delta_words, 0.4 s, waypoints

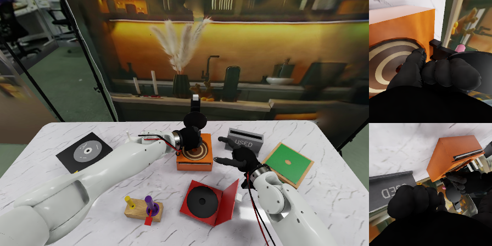R 140 598 400, -92 29 27, -30 -8 -95, 93, tips -48 -89 191, -42 -211 198, 10 -130 121, 20 -128 110, 29 -125 98. L 25 635 503, -4 91 41, 85 -19 50, 0, tips -23 156 175, -29 170 178, -16 137 116, -2 136 108, 9 134 100. Camera 702, -2 71 71, 100 2 0

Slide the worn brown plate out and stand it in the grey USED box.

L left 2 down 5 near 22 tipleft 1t500500500i500500500
